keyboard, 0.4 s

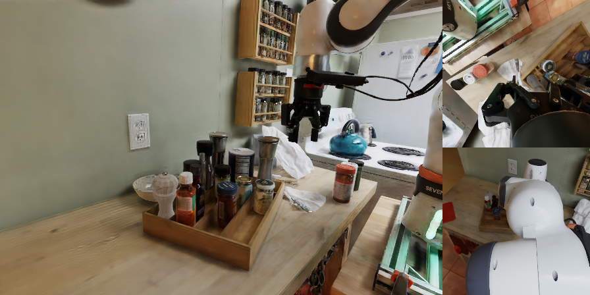R 235 118 609, 0 100 -6, -96 -1 -28, 69. Camera 327, 1 24 97, 100 -3 0

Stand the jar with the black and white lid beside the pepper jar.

> a40 f13 s16 i1 q6
